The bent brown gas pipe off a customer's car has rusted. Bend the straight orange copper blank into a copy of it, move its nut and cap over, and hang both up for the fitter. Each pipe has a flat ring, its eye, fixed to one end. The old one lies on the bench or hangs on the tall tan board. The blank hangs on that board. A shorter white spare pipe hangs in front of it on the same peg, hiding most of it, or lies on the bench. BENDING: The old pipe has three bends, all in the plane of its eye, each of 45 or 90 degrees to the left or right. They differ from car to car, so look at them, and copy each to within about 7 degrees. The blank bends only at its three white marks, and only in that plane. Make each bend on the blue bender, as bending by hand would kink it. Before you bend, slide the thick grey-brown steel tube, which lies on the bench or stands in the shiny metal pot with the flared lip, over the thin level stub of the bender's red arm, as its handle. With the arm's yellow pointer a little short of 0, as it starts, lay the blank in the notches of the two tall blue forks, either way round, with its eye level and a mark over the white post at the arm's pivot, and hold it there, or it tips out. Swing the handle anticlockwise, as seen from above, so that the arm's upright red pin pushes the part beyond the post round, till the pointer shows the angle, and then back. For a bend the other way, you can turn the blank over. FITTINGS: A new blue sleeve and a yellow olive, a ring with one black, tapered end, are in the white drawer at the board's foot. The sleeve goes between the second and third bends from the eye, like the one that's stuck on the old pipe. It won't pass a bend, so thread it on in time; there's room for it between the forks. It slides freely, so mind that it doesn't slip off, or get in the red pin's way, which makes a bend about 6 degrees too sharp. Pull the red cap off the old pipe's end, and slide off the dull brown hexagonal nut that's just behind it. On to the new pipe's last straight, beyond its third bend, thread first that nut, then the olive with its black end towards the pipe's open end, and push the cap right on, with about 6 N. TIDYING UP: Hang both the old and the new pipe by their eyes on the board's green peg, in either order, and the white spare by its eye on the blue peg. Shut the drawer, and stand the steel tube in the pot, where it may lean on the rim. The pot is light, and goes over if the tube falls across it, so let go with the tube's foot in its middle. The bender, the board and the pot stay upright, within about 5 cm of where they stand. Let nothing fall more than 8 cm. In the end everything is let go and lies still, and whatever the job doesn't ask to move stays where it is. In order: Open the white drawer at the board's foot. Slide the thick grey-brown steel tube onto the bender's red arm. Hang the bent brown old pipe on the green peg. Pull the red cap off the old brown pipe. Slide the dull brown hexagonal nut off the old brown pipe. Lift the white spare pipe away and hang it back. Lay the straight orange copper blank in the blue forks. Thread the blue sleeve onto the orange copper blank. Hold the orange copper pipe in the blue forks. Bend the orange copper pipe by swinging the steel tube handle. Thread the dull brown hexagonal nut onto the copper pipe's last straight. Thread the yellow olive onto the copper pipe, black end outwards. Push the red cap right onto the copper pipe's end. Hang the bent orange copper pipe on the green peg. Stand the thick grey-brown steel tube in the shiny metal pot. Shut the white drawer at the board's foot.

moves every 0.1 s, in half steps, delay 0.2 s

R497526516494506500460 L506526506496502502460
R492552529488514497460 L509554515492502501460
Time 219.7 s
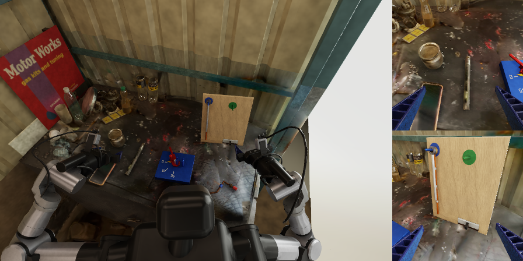C551 R558701399468526591594502533104e601727297 L402702390517557580598501479103e364694287

R484562533484514497460 L511566517490502501460
R482562533484514497463 L511562517490502501475
R485564535484514497476 L511562517490502503487
R486562533484514497490 L511562517492502503500
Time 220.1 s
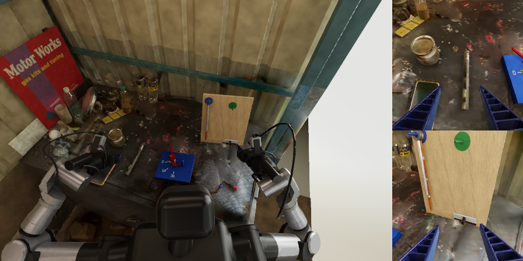C551 R558711405477534591597503523052e601726301 L404713392518562577597501477054e364693288

R488562533486514499500 L511564517490502501500
R487562535486514497500 L511564517490502501500
R488564533484516499500 L509560517492502503500
R485562535484516499500 L513560517492502501500
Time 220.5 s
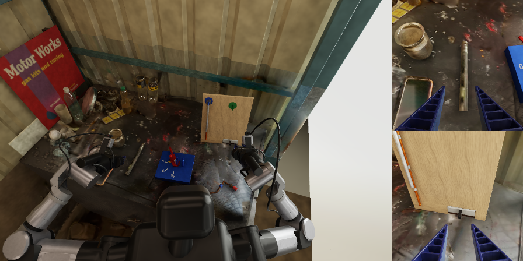C551 R556724412488544589599503511035e598725310 L406726396518567572597501475046e364692291

R485562535484514497500 L515562517490502501500
R488558531486512497500 L511558515490502501500
R493536520492508499500 L507536511494502500500
R495530516492508499500 L505528508496502500500
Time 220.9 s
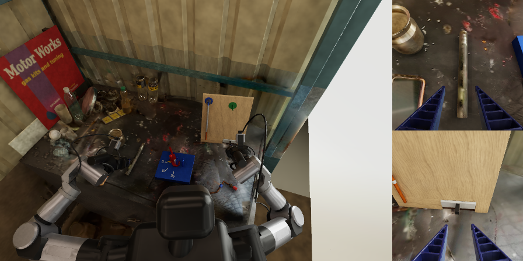C551 R553736419499553585600502500035e592727320 L409738399518572567597501474046e366696297

R495530518492508499500 L505528510496502502500
R493530516492508499500 L505530508
R497524514494506500500 L506524506496500502500
R495518512496504500500 L504520504
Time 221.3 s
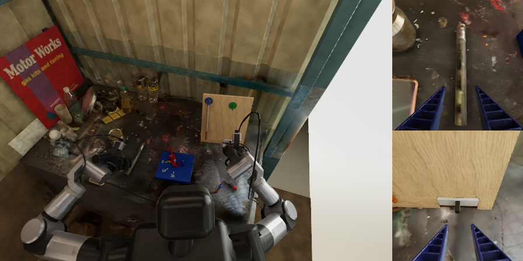C551 R552743423504558581600501494035e587728324 L410745401518574564596500473046e367700301

R497514508496504500500 L504514504
R498512506 L502512504
R498512506498504500500 L504512504498502500500
R497512508 L504512504
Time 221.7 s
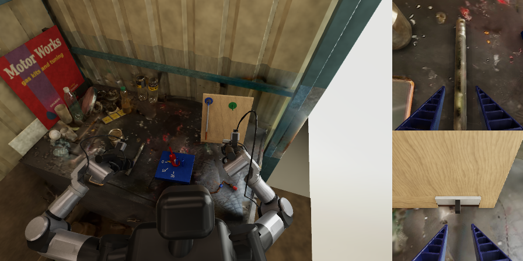C551 R552746425507560579600501491035e585729327 L410748402518575563596500473046e368703303

R495512508496504500500 L504510504
R498508506 L502508502
R498504502 L502504502
hold
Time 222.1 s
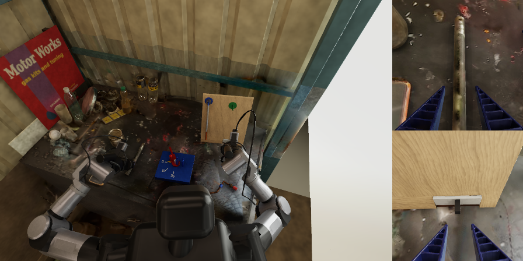C551 R551749426509562578599500488035e583729329 L411750402518576562596500472046e369704304

hold
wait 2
R501510512 L501516508498500500500
R502518524 L501530516
R501514516 L501522510
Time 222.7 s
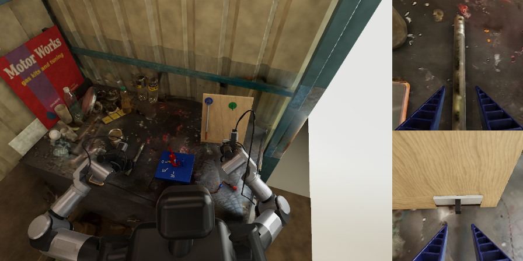C551 R551749427509562578599500488035e582729329 L411751403518576562596500472046e369705304

R501512516 L503516510
R501512520 L503516514
R501514518 L503518512
R501508510 L502508506
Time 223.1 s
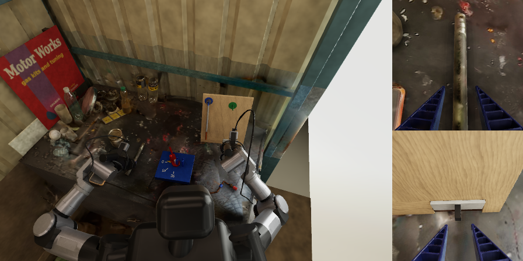C551 R552752430509562578599500488035e581729330 L411756405518577562596500472046e370707306

R499506508 L502506506
R499506510 L502508506
R499508512 L504510506
R499508510 L503508508
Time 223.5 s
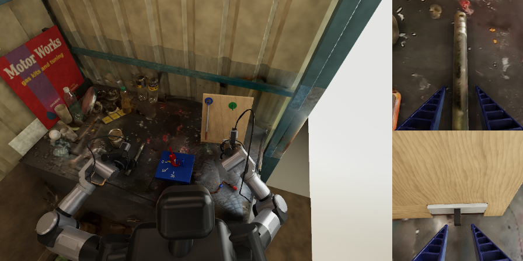C551 R552754433509562578599500488035e580730330 L412758407518577562596500472046e371709308

R499508510 L503508508
R499506510 L502506506
R500502506500500500466 L502504502500502500460
R498500502500500500465 L500502502500502500460
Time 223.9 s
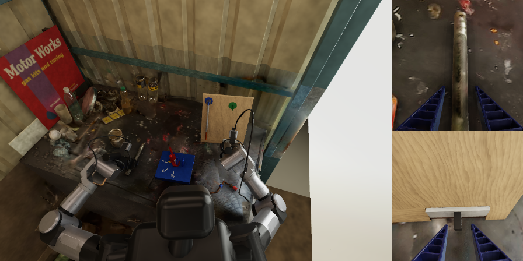C551 R553756435509562578599500488035e579730331 L412760408518577562596500472046e372711309

R498500500500500500480 L500500500500500500468
R502500500500500500492 L500500500500500500479
R502500500500500500492 L500500500500500500479
R502500500500500498492 L500500500500500500479
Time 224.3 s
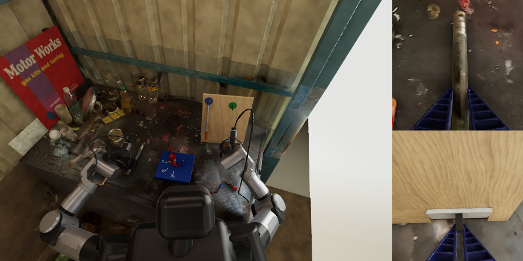C551 R552756435509562578599501488010e579730331 L412760409518577562596500472022e372711309

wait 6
R501500492 L502470500
R499500484 L502440500
R501500486 L500444506
R499500480 L512456523502492496490
R498500470 L526464532501486492490
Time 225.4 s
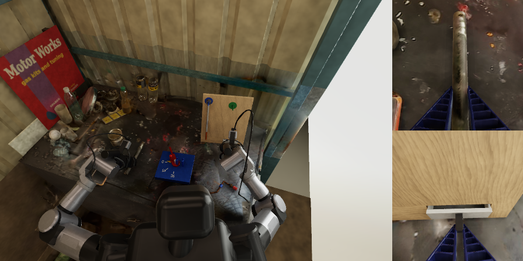C551 R552756434510562578599500488010e579730330 L413756408519577560596499471022e372709310

R498500468 L543472549503484490490
R498500472 L544494553501480490490
R498500474 L546502551501480488490
R498500474 L544500553503478488490
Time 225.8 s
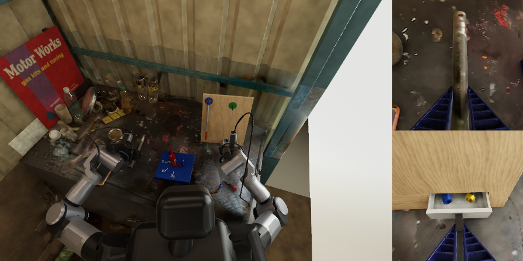C551 R551756428509562578599500488010e581732328 L418749416516576563598494482022e378709318

R500500474 L546500555501478488490
R500500474 L548502556501478488490
R500500476 L546500557501478488490
R500500476 L546502553501478488490
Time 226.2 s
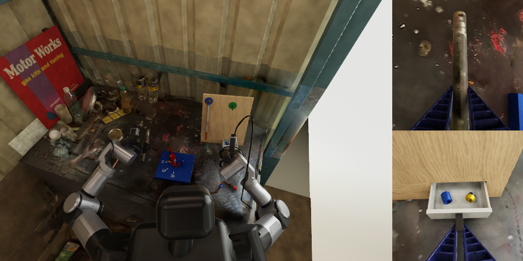C551 R551756423509562578599500488010e583733325 L428750427512574566599486498022e388713328

R500500476 L546502555501478488490
R500500478 L546502555501478488490
R499500482 L546500555501478488490
R501500484 L546500555501478488490
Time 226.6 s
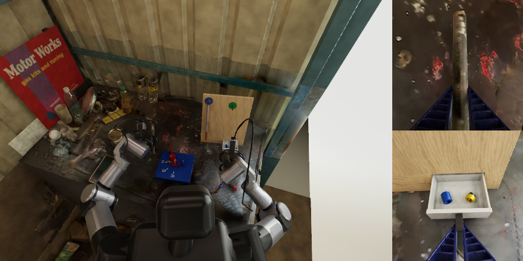C551 R550756419509562578599500488010e584734323 L438751438508573568596477514022e401713337

R501500492500500500522 L546502555501478488490
R502500496500500500522 L542502551501478490490
R502500498500500500516 L535502543501482490490
R499484492 L523498520500490494490
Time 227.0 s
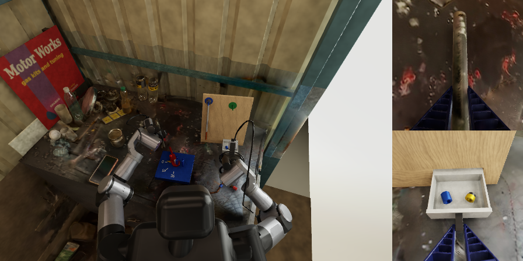C551 R550756416509562578599500488021e584734321 L447752449503573569591469529022e417711344

R497472486 L508498501500494498490
R497468488 L508496497
R498482494e514480507 L508498497
R498484494e514480505
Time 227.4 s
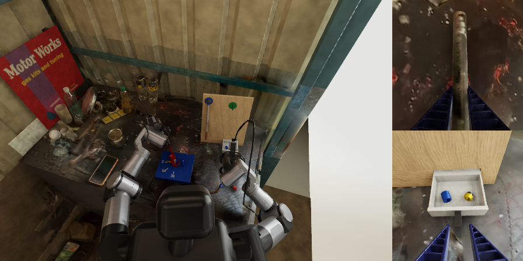C551 R550753414510562578599500488030e585733322 L452753453501572569587466535022e425708347

R497484492
R497484492
R498486494
R498486494
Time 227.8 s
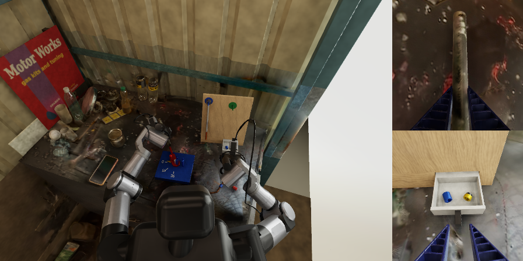C551 R550750413510562578599500488030e587731322 L453753452501572569587466535022e425708346

R498486494e514478507
R498486494e518472507
R498492498
R496496500
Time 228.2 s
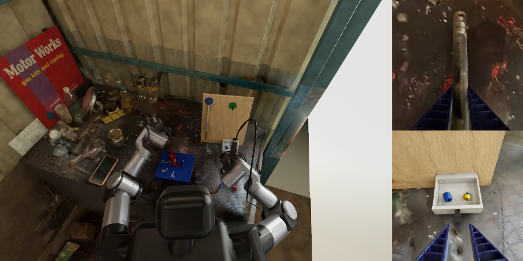C551 R550748412510562578599500487030e588729323 L452753452501572569587466535022e425709346

hold
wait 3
R488500493502484500500
R477502488502470502500 L500500498
R477502486504466502500 L500500496
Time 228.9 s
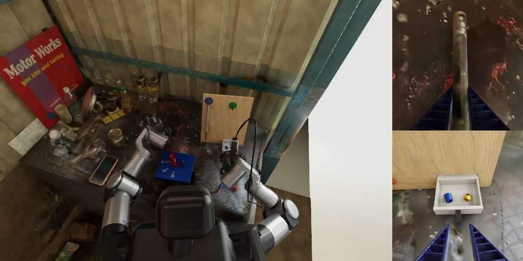C551 R550747412509562578599500488030e589727324 L452752452501572569587466535022e425709346

R477500486506464502500 L500500496
R479502484504464502500 L500500496
R479502486504466502500 L500500496
R479502488504466502500 L500500496
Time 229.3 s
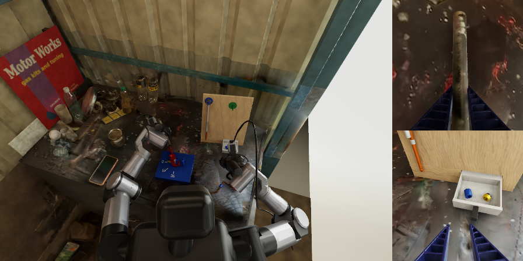C551 R543747409485559579599502517030e597725314 L452752452501572569587466535022e424709346

R481502487504466502500 L500500496
R483502489504468502500 L502500496
R483502489504468502500 L502500496
R481502489504466502500
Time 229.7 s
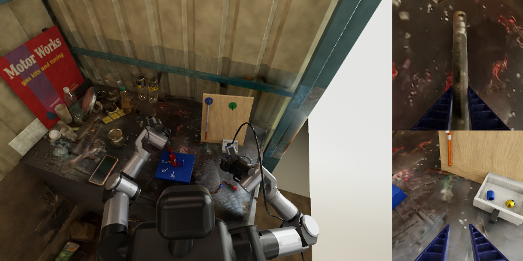C551 R537747405464557574590502543030e602721306 L452752451501572569587466535022e423710346

R483502489504466502500 L500500496
R483504491504468502500
R483504491504468502500 L502500498
R490502495502482502500
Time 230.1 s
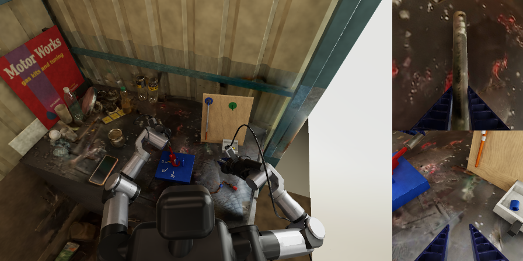C551 R532748402444554563576502565030e604717304 L453752450501572569587466535022e423710346

R492500497502484500500
R484500493502478500500
R486502495502480502500
R494502498500490502500
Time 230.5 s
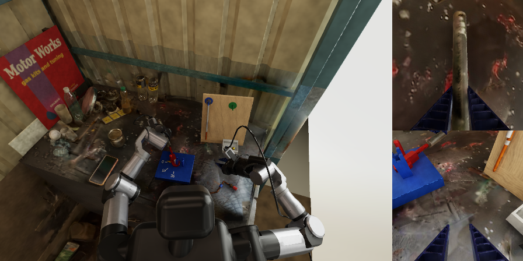C551 R529748400434552554563501578030e604717305 L453752450501572569587466535022e422710346

R494502498500490502500
R490500495502486500500
R490502495502484502500
R488500495502484502500
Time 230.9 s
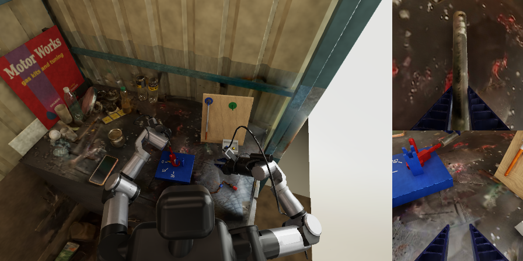C551 R527748399429551547556501583030e603719307 L453752450501572569587466535022e422710346

R492502497500490502500
hold
hold
hold
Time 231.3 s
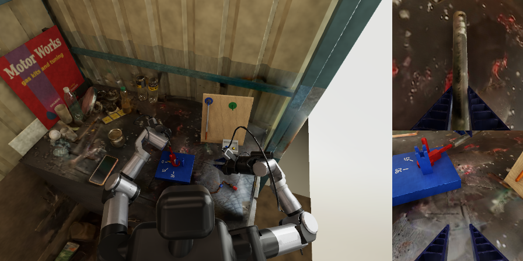C551 R525748398423550540547500588030e601721310 L453752450501572569587466535022e422710346

hold
L502500496
L503500492
L501498492
L498498494
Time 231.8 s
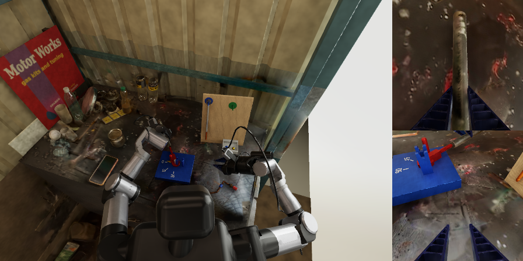C551 R525748398423550540546500589030e601721310 L453752450501572569587466535022e422710346

L500500494
L501500492
L501500490
L503498490
